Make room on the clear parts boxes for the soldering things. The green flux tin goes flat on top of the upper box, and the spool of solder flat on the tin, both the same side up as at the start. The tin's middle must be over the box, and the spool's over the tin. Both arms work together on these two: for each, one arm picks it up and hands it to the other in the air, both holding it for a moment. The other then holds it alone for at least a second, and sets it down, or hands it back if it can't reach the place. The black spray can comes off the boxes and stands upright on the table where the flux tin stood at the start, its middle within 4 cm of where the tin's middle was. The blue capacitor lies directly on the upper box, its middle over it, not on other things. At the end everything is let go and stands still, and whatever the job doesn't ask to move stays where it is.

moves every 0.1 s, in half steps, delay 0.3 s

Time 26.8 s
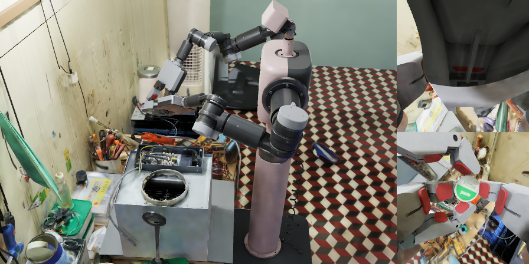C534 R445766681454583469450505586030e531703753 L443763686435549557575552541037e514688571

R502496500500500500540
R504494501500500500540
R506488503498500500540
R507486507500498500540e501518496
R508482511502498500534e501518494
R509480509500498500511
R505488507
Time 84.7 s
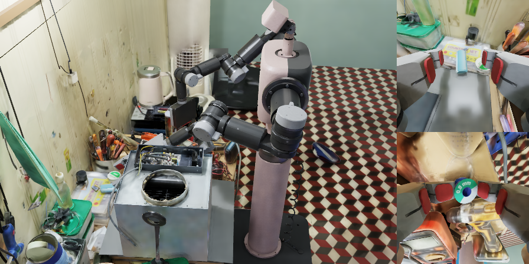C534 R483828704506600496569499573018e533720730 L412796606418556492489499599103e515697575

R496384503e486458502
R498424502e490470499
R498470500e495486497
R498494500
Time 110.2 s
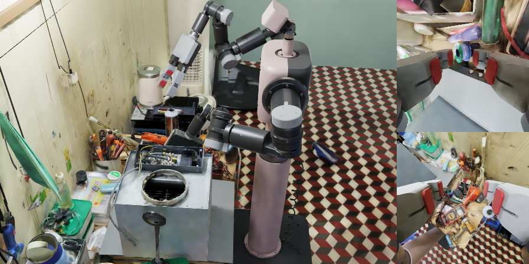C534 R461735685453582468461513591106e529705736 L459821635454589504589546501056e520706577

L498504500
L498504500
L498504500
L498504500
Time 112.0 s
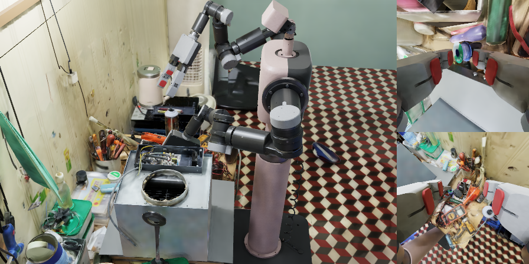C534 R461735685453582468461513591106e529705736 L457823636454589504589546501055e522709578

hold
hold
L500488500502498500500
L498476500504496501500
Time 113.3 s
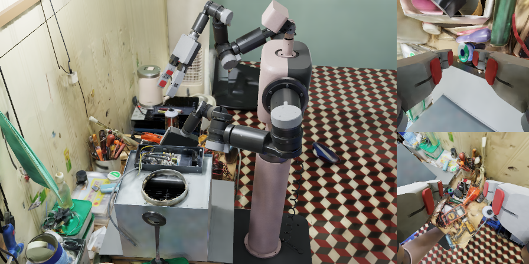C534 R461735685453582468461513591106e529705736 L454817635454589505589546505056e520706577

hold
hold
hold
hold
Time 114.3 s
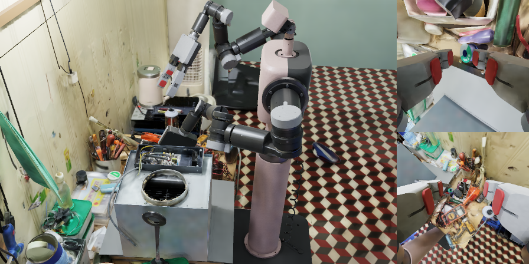C534 R461735685453582468461513591106e529705736 L453817636454589505589546505056e521707578

L494496499
L494494499
L492494499
L492494499
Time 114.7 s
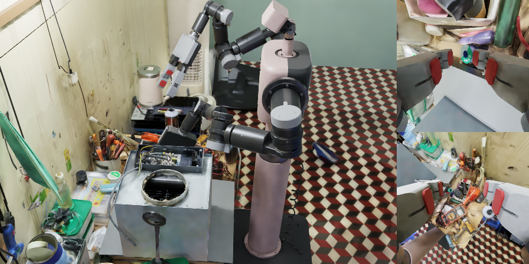C534 R461735685453582468461513591106e529705736 L453817636454589505589546505056e521707578

L496496501
hold
hold
hold
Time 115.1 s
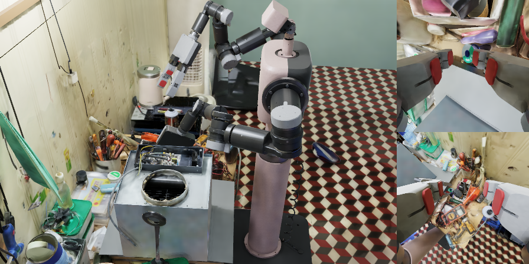C534 R461735685453582468461513591106e529705736 L451816636454589505589546506056e521706578

hold
L502500502
L506502501
L506500501
L504502501
L502506500
L502506500
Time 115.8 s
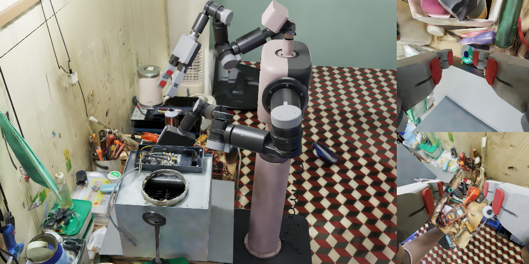C534 R461735685453582468461513591106e529705736 L452816637454589506589545505056e521706578

L502506502
L502504502
L502504500
L504504499
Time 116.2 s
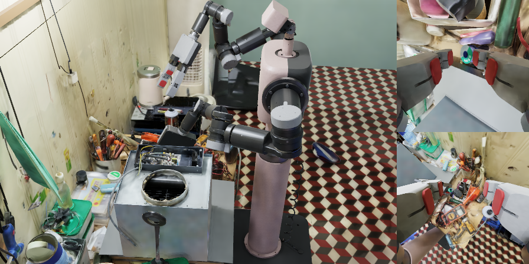C534 R461735685453582468461513591106e529705736 L452817636454589505589546506056e521707578

L504504499
L502504500
L498504500
L496504501
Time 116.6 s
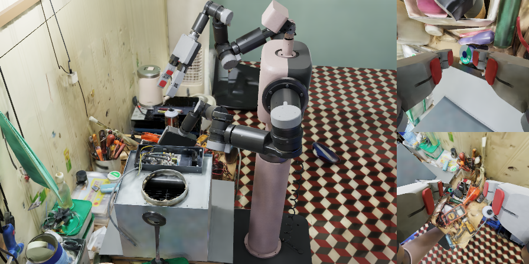C534 R461735685453582468461513591106e529705736 L453817637454589506589546505056e521707578

hold
L498502500
L496502501
L498502500
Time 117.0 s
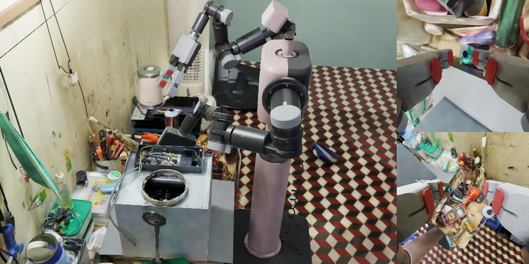C534 R461735685453582468461513591106e529705736 L452818636454589505589546506056e522708578

hold
Le509506507
Le509506507
Le507502507
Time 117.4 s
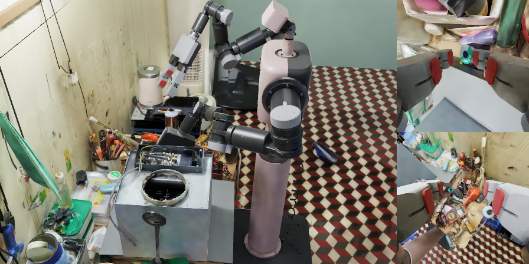C534 R461735685453582468461513591106e529705736 L451818636454589505589546506056e522708579

Le507502507
Le507502507
Le507502507
L498498500e507502507
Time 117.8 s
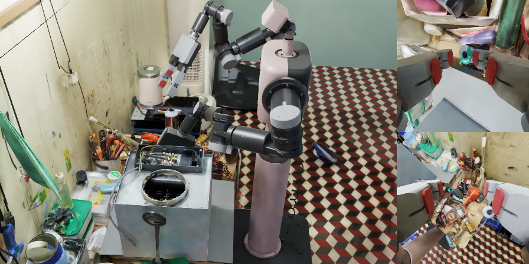C534 R461735685453582468461513591106e529705736 L452819636454589506589546506056e522709579

L496496501e509502509
L496498501
L496496501e507500509
L496496501
L494496499
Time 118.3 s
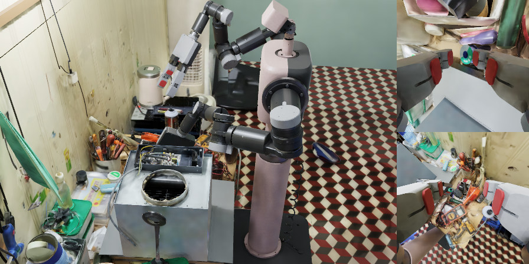C534 R461735685453582468461513591106e529705736 L451818636454588506589546506056e522709579

L496496499
L496496501
L496496501e509500509
hold
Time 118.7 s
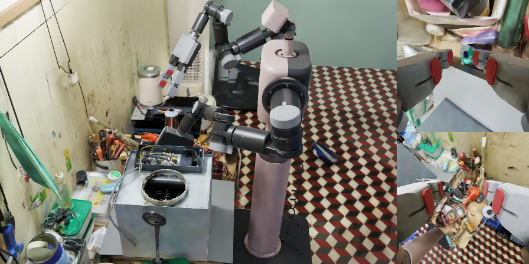C534 R461735685453582468461513591106e529705736 L450818636454589506589546506056e523709579

Le507500507
Le507500507
L500500500498500500518e505502505
L502498500498500500518e505500503
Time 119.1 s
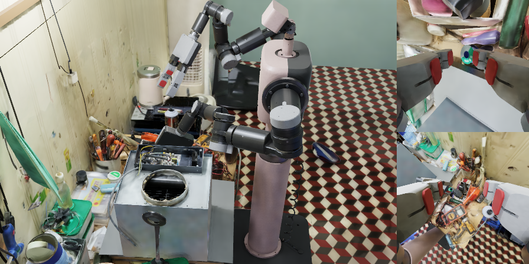C534 R461735685453582468461513591106e529705736 L450817636454589506589546506056e523709580

L502500502507504495507
L500504502515506492500
L493498495508502497500
L499500494
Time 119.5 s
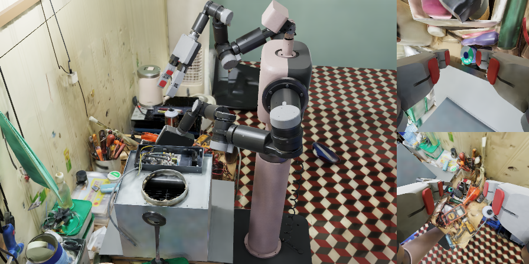C534 R461735685453582468461513591106e529705736 L452818637456589508590544505072e522708578

L500500498
hold
hold
hold
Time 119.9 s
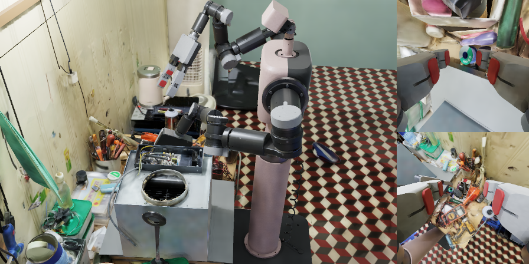C534 R461735685453582468461513591106e529705736 L451817637457590512590542506073e516707571

hold
hold
hold
L500502500508502497500
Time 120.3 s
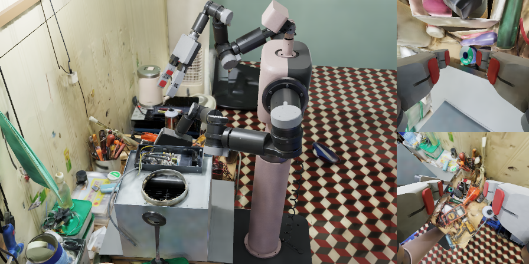C534 R461735685453582468461513591106e529705736 L450817637457590512590542506073e516707570

L500506502513504494500
L495502497508502497500
L497502496510502497500
L500504500515506494500
L498504498515506492500
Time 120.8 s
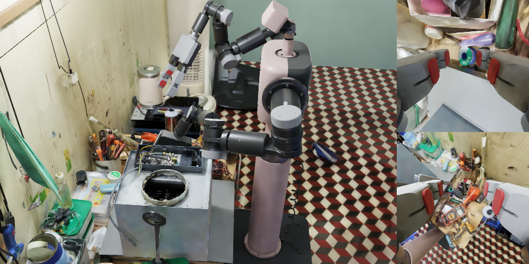C534 R461735685453582468461513591106e529705736 L450818636460590517592540506073e512707564

L497504496515504492500
L498504498515504492500
L498506498515506492500
L500502498509502495500
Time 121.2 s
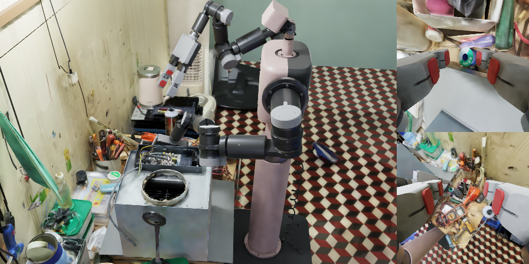C534 R461735685453582468461513591106e529705736 L450818637465589530594534506073e509708554

L499502496
hold
hold
hold
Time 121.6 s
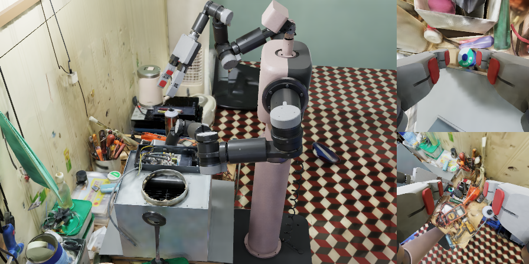C534 R461735685453582468461513591106e529705736 L450819636469588537595530506073e507709548

Le493472509
Le491446521
L496496499e494440527
L495500495
L495496497
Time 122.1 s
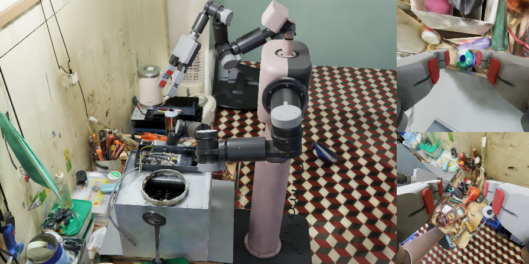C534 R461735685453582468461513591106e529705736 L450819637470588537595530506073e507706550

L499492506
L498494502
L498496500
hold
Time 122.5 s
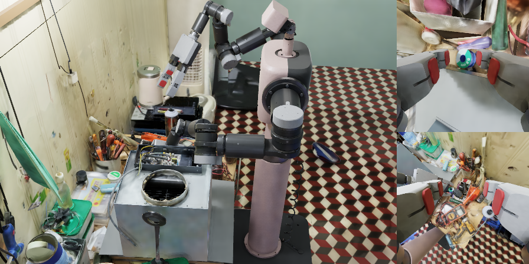C534 R461735685453582468461513591106e529705736 L451820637470588537595530506074e506702552

hold
hold
hold
hold
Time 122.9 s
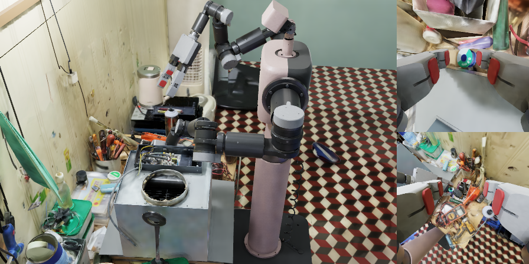C534 R461735685453582468461513591106e529705736 L450819637470588537595530506074e506700552

hold
L498502502506504499500
L495504505514508496500
L492508501509504495500
L490508499
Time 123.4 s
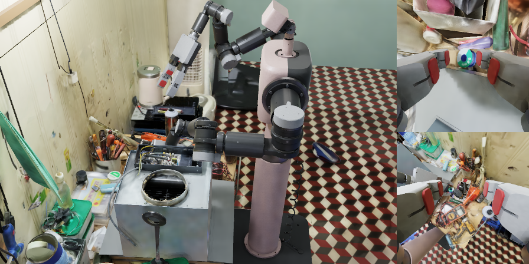C534 R461735685453582468461513591106e529705736 L450818639471587540595530505074e506700552

L494504503
L496504503
L494504501
L492502501
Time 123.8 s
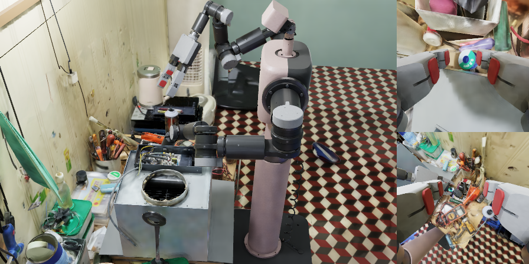C534 R461735685453582468461513591106e529705736 L448820638473586544596528505074e506703550

L496502503
L498502502
L496502501
L494500501
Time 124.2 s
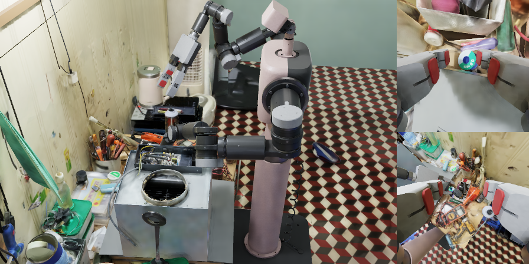C534 R461735685453582468461513591106e529705736 L446820638473586544596528505074e507705551

L496500501
L496502503
L496502503
L496502501
